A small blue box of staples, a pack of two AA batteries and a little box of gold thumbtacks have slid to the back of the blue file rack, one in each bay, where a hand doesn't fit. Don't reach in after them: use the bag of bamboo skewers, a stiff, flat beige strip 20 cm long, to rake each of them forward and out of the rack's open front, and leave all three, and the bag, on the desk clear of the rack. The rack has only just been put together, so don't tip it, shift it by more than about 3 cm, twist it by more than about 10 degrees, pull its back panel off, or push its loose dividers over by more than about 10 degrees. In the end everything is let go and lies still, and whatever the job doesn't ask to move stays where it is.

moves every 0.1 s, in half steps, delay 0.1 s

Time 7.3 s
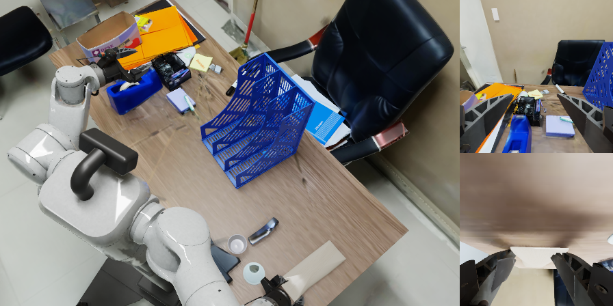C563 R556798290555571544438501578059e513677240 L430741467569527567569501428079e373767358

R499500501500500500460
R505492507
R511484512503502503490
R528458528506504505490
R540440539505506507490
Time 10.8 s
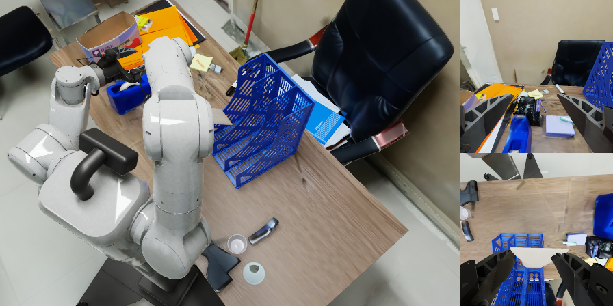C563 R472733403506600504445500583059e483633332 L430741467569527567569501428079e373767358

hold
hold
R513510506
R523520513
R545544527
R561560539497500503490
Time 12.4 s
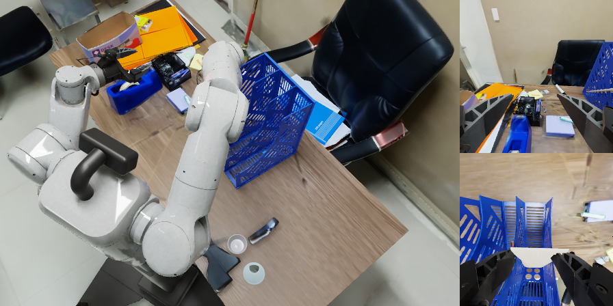C563 R505763425505600502444501583059e497657355 L430741467569527567569501428079e373767358

R476520481497500503490
R459504468495500506490
R443490465495498509490
R440486462495498509490
R440486459495500509490
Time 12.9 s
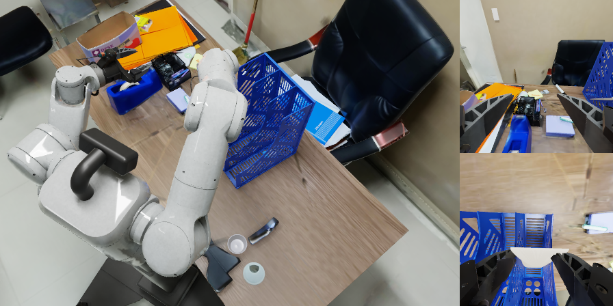C563 R495764418499600498444501583059e497655354 L430741467569527567569501428079e373767358

R441486461495500509490
R440488459496500507490
R438488458497500506490
R436490458497498506490
R436490458496498504490
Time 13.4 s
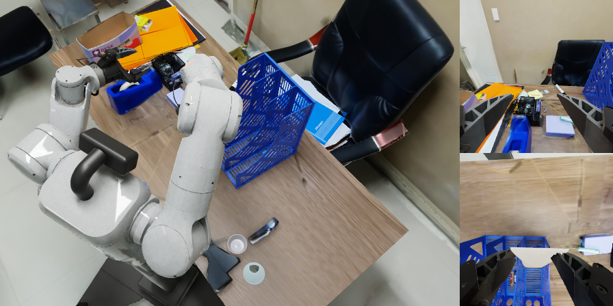C563 R480762408493600495444501583059e494649350 L430741467569527567569501428079e373767358

R436490458496498504490
R436490458496498504490e495484485
R438492458497500506490e496486486
R437492456496500507490
R441494461496498507490
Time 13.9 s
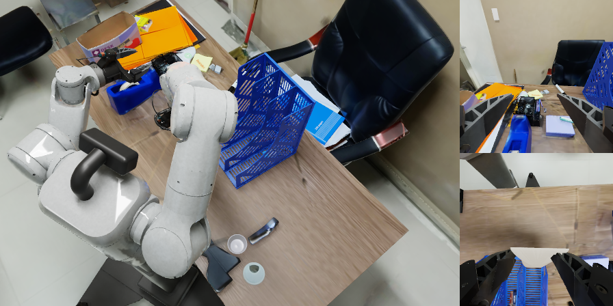C563 R462760396488599490444501583059e491645346 L430741467569527567569501428079e373767358

R446496465496498507490
R452496467495500506490
R455494470495500506490
R466494478
R478494483499498504490
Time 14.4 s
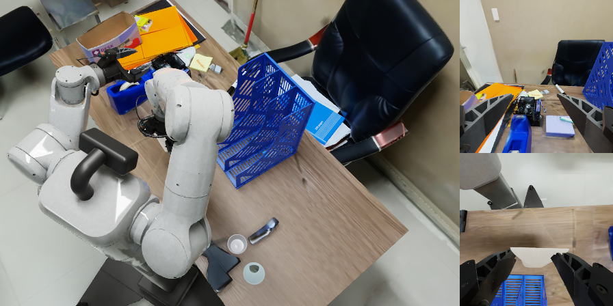C563 R452759390483598487444501583059e490644345 L430741467569527567569501428079e373767358

R490496491
R497498497
hold
hold
R504494490501500499490
R510490480
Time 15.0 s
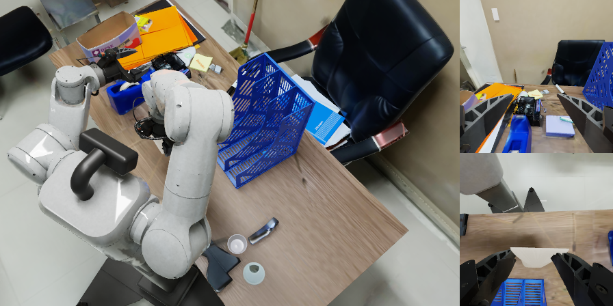C563 R452759387482598487444501583059e491641342 L430741467569527567569501428079e373767358

R529482456503500494490
R542476438504500493490
R555474445505500491490
R564478458507502493490
R576490499508502491490
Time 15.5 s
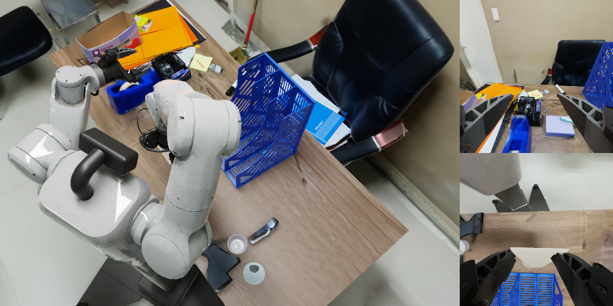C563 R464754377488599491444501583059e494637333 L430741467569527567569501428079e373767358

R588500531505500491490
R593506555505502491490
R597512560505504491490
R597514563505502491490
R598514564507502493490e535530527
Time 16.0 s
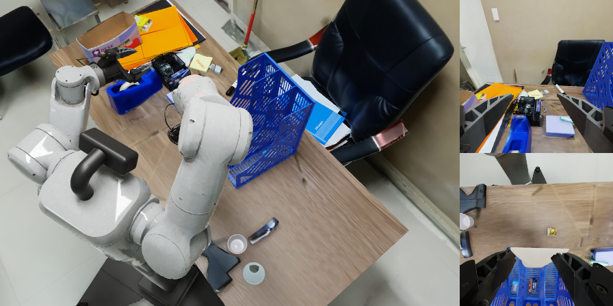C563 R485755389496600496443501582059e499638333 L430741467569527567569501428079e373767358

R598514564507502493490e537534528
R597516563504502493490
R595516562504502493490
R594518560504502493490
R569524543503502494490
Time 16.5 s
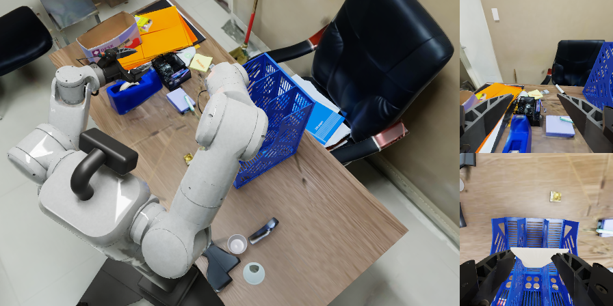C563 R509758405503600501444501583059e506646340 L430741467569527567569501428079e373767358

R545530527503502497490
R516534509
R500534497
R474518482496500504490
R454502467493498507490
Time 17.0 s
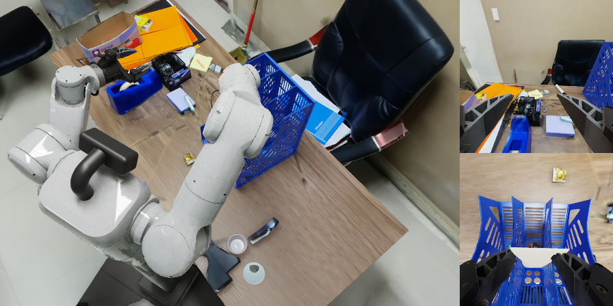C563 R512765406502600500444501583059e508650343 L430741467569527567569501428079e373767358

R444490463493498507490
R443486462495500509490
R443486462496500507490
R441488461496500507490
R439488461495498506490
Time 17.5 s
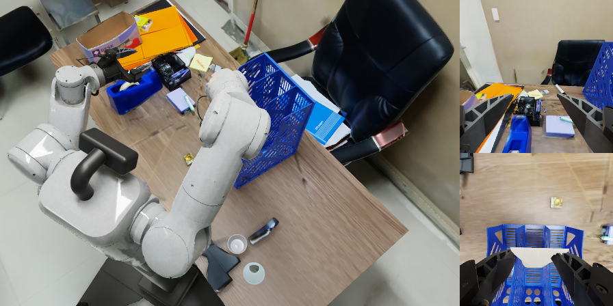C563 R498763398496600496444501583059e506646340 L430741467569527567569501428079e373767358

R440490459496498504490
R440492459496500504490
R437492456496500504490
R438492458497498506490
R437492459497498506490
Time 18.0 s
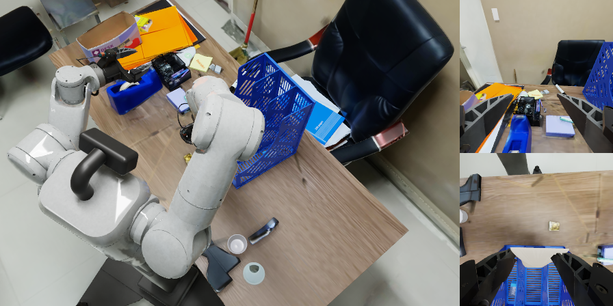C563 R483761387491599493444501583059e503642337 L430741467569527567569501428079e373767358

R440492459496500504490
R440492459496498504490
R443494462497498506490
R447498466496498507490
R454496467495500506490e504500496
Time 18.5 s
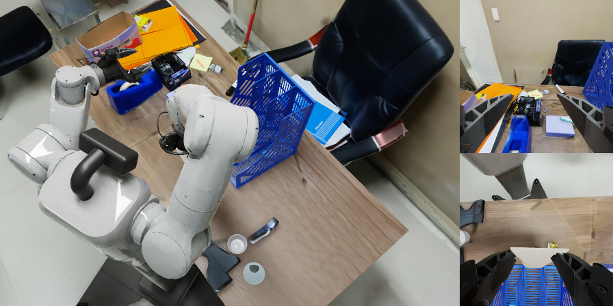C563 R468760377485598489444501583059e500639334 L430741467569527567569501428079e373767358

R457494470495500506490
R466494478497498506490
R478498483
R488498492
R497498497
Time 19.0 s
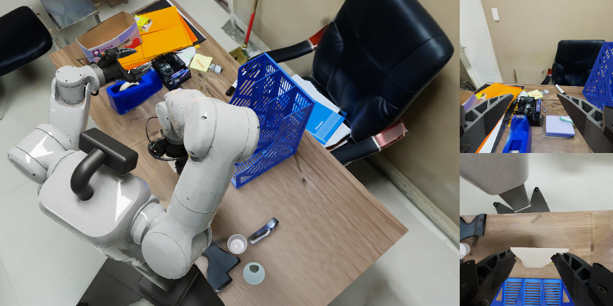C563 R462759373482598487444501583059e501639333 L430741467569527567569501428079e373767358

hold
hold
R507496490
R513492480
R530484455501502496490
R542476436504502493490
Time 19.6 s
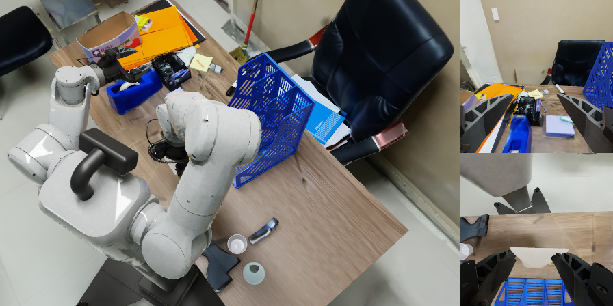C563 R465757366484598488444501583059e503637326 L430741467569527567569501428079e373767358

R555476442505500491490
R563478454507500493490
R576490493507502493490
R585500528505502491490
R593508555505502491490
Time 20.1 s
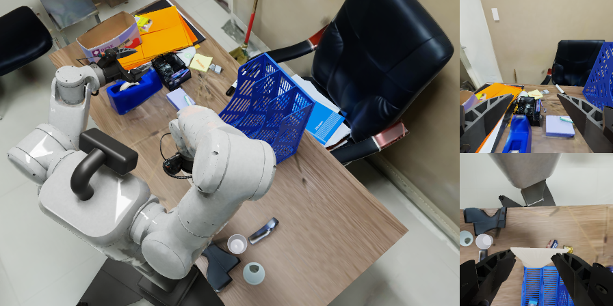C563 R482754362491599492444501583059e507634315 L430741467569527567569501428079e373767358

R595512562505502491490
R598514564504502493490
R598514564504502493490e534528528
R598514564507502493490e535532529
R597516563505502494490
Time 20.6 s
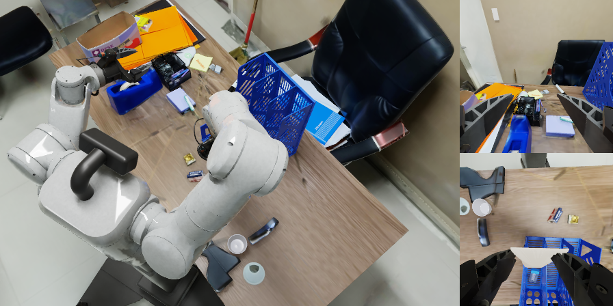C563 R509757381500600498443501582059e514640322 L430741467569527567569501428079e373767358

R595516562504502493490
R595518562505502491490
R569526546504502496490
R547532529503502497490
R518534510
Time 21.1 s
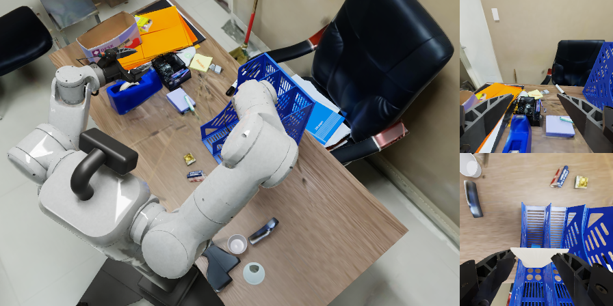C563 R526762392504600502444500583059e518646328 L430741467569527567569501428079e373767358

R500534497497500500490
R474518482496500504490
R456504468495500506490
R444492463495500509490
R441488461495498509490
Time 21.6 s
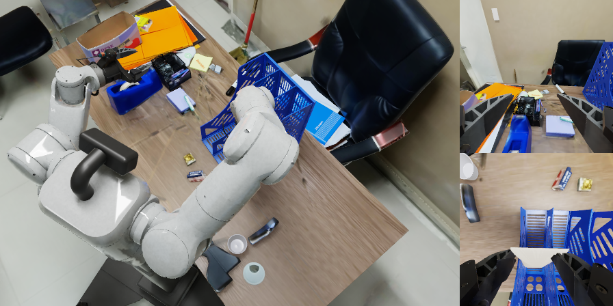C563 R519765387500600499445501583059e518647329 L430741467569527567569501428079e373767358

R440488459495498509490
R439488461495500506490
R439490461495500506490
R437490459497498506490
R438490458497498506490
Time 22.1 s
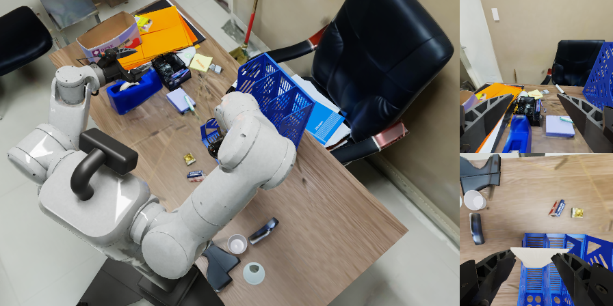C563 R502762376494600494444501583059e515642324 L430741467569527567569501428079e373767358

R437490459497500506490
R437492459496500504490
R438492458496498504490
R438494458496498504490
R438494458497498506490
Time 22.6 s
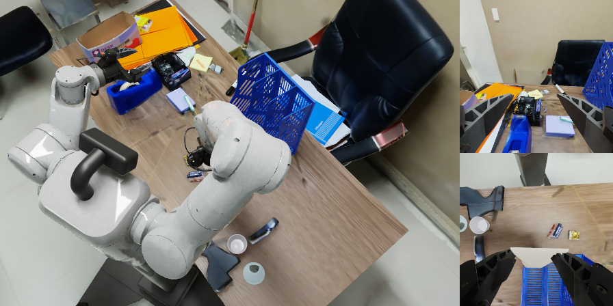C563 R488760367489599491445501583059e513639321 L430741467569527567569501428079e373767358

R443496462496498507490
R449498464495498506490
R453496468495500506490
R455494470496500507490
R468494479
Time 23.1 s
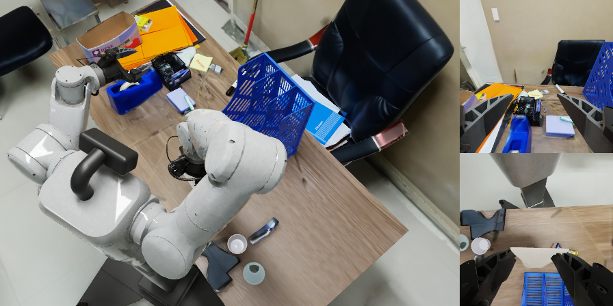C563 R475759358483598487445501583059e511637319 L430741467569527567569501428079e373767358

R478496486497498503490
R490498493
R496500496
hold
hold
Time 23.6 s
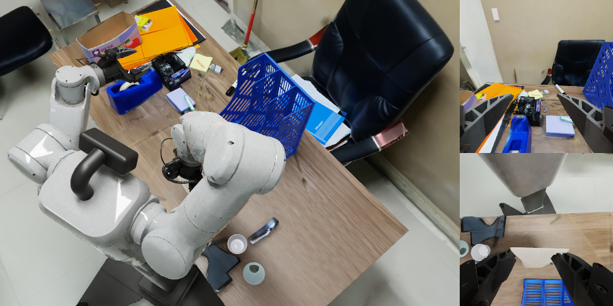C563 R473759356482597486444501583059e511637318 L430741467569527567569501428079e373767358

R505488491499498501490
R509478484497494503490
R528450472496490507490
R545430459493486510490
R574420454501486511490
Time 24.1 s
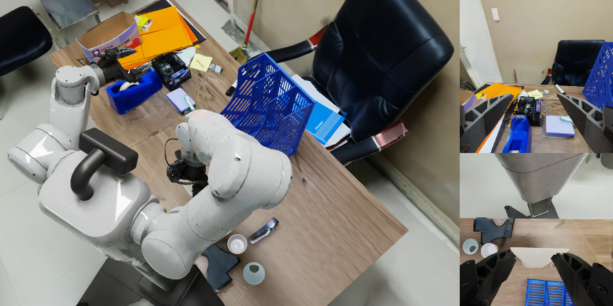C563 R480748348478595479436502577059e516639302 L430741467569527567569501428079e373767358

R594418450505486510490
R609438453513494504490
R623458463521502500490
R624484467525508496490
R625502475529510489490
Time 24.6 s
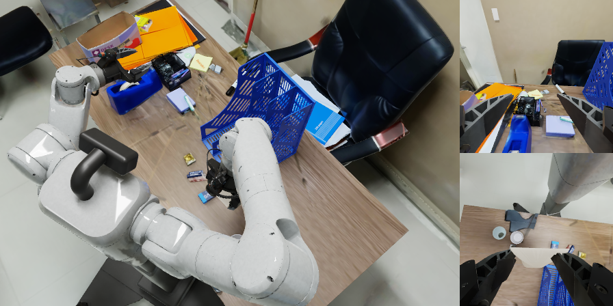C563 R507738337479597488433495574059e522650271 L430741467569527567569501428079e373767358

R615520480529512486490
R611532484532514483490
R605544485532514480490
R603552485530514479490
R597562482527512476490
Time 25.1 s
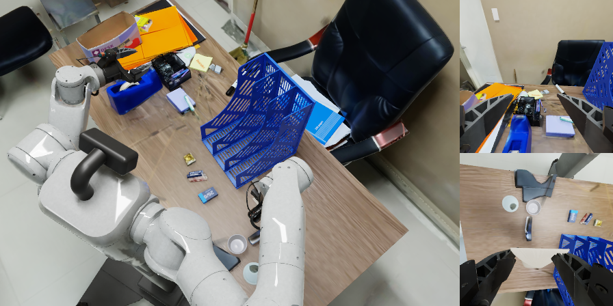C563 R540749332501599517438487578059e517670247 L430741467569527567569501428079e373767358

R595570481527512473490
R587578481527510473490
R582586477525508472490
R575596471524504468490
R573606464522502466490
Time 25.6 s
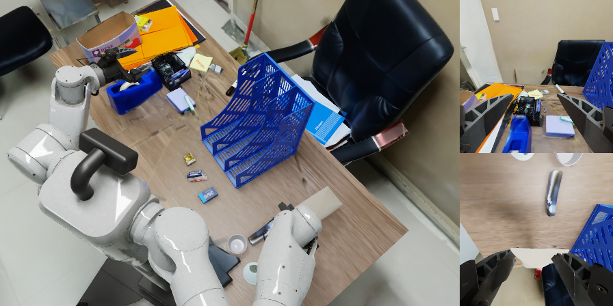C563 R562766328529588537438488578059e513678240 L430741467569527567569501428079e373767358

R557616452517492467490e523498516
R547626442511486464490e550502531
R521620438501482472490
R503610446498482479490
R500570470498490490490
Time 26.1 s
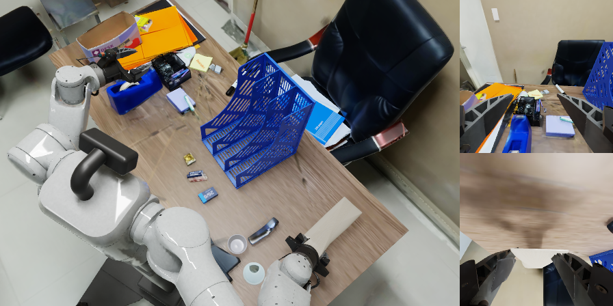C563 R574792318549570552427500568059e519681243 L430741467569527567569501428079e373767358

R495544485
R499516499
R499512499
R500506500
hold
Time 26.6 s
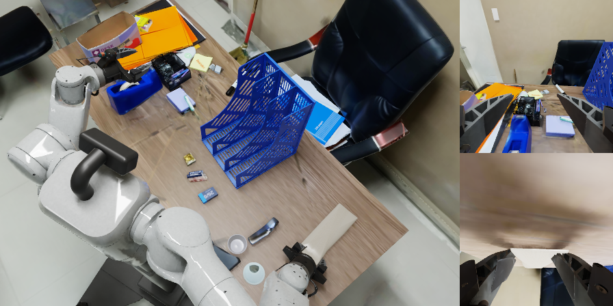C563 R573798316548571551426501567059e524685246 L430741467569527567569501428079e373767358

hold
hold
R500500500500500500521
R500500500500500500521
R500500500500500500518
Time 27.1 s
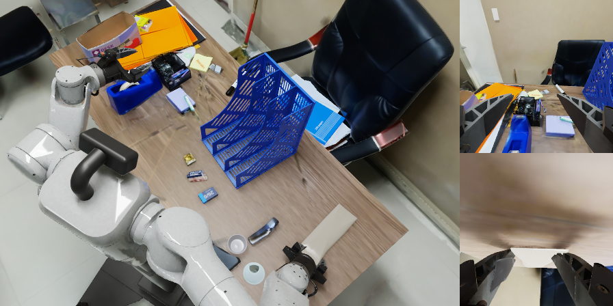C563 R573798316548571551426501567077e524685246 L430741467569527567569501428079e373767358

hold
hold
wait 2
R500480500
R500460500
R500428500
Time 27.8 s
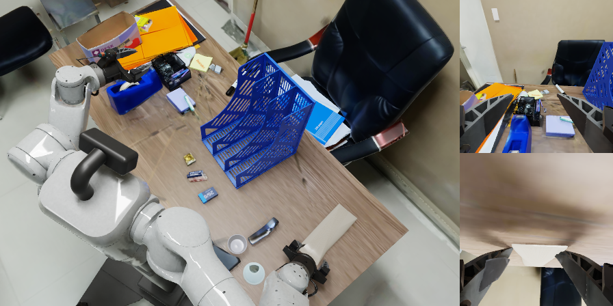C563 R573795316548571551426501567078e521682245 L430741467569527567569501428079e373767358

R500408500
R503416500
R503436500e467454497
R500468500e489470506
R499490499
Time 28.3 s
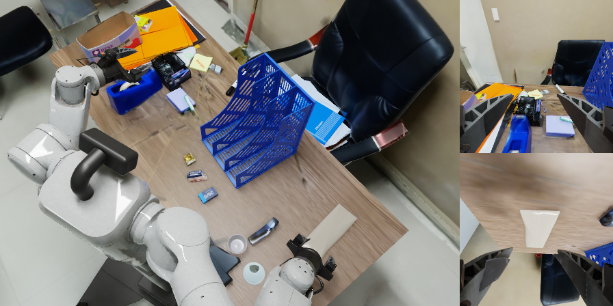C563 R574778316548571551426501568078e512673241 L430741467569527567569501428079e373767358

hold
hold
hold
hold
hold
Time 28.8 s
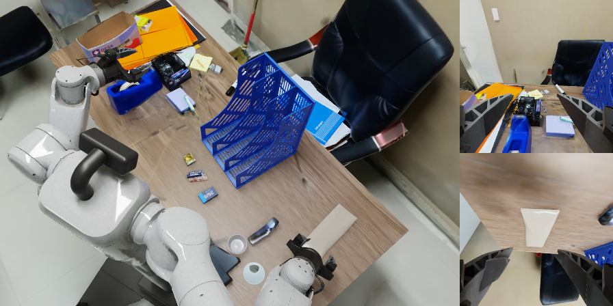C563 R573778316548571551426501567078e511672241 L430741467569527567569501428079e373767358

hold
hold
hold
hold
hold
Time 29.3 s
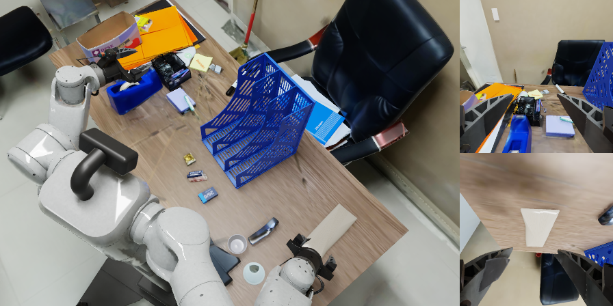C563 R573778316548571551426501567078e511672241 L430741467569527567569501428079e373767358

hold
hold
hold
hold
hold
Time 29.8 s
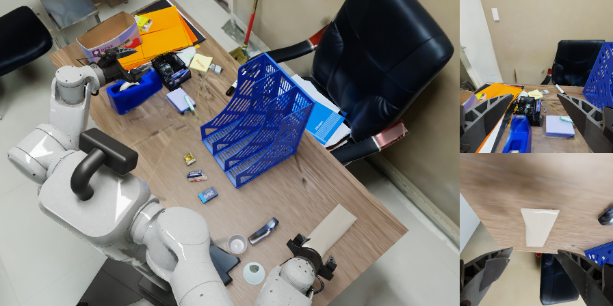C563 R573778316548571551426501567078e511672241 L430741467569527567569501428079e373767358

done
